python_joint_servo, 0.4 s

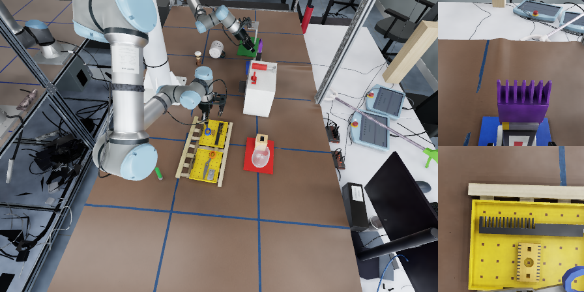R joints 28 -89 123 -82 108 -287, 306 -327 94, 0 0 -100, -6 -100 0, 8. L joints -32 -104 -108 -117 -69 -68, 557 287 157, 71 0 -70, 1 -100 2, 59. Camera 422 -1125 1014, -3 57 -82, 100 8 1
right.servo_j([0.483, -1.552, 2.142, -1.436, 1.888, -5.007])
right.gripper.move(0.008)
left.servo_j([-0.564, -1.822, -1.882, -2.039, -1.212, -1.184])
left.gripper.move(0.059)

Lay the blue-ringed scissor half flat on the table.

right.servo_j([0.389, -1.171, 1.936, -1.589, 1.824, -4.971])
right.gripper.move(0.000)
